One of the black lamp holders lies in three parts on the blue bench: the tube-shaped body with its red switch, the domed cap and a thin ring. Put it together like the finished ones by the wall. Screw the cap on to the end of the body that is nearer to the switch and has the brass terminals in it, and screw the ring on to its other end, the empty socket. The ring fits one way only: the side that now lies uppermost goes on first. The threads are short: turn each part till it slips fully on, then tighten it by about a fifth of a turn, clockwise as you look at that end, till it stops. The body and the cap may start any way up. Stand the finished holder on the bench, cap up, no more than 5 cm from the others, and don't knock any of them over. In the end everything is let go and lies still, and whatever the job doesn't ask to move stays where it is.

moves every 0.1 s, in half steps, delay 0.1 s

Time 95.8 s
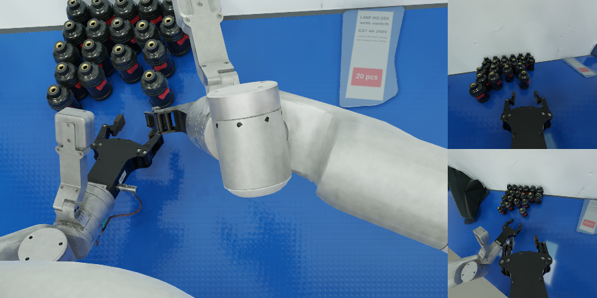C561 R452667352458572555590529531057e553634286 L426703368524533591597499475053e349649270

hold
hold
hold
hold
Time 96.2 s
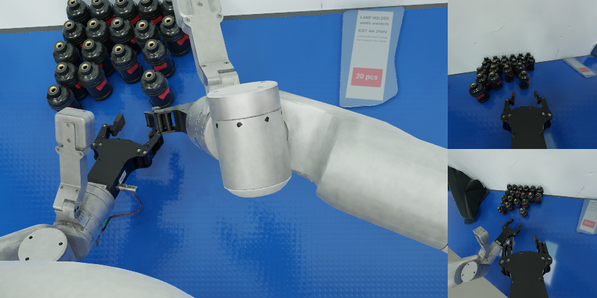C561 R452667352458572555590529531057e553634286 L426703368524533591597499475053e349649270

hold
hold
hold
hold
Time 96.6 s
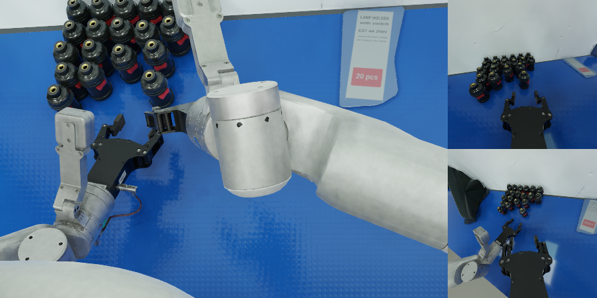C561 R452667352458572555590529531057e553634286 L426703368524533591597499475053e349649270

done
